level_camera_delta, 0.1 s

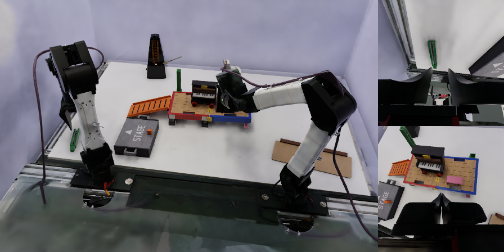R 119 726 1005, -14 46 88, 99 11 10, 0. L -406 793 975, 3 100 2, 99 -3 10, 44. Camera 863, 0 63 77, 100 0 0

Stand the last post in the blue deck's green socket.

R508503502501506488500 L491508485484503501501
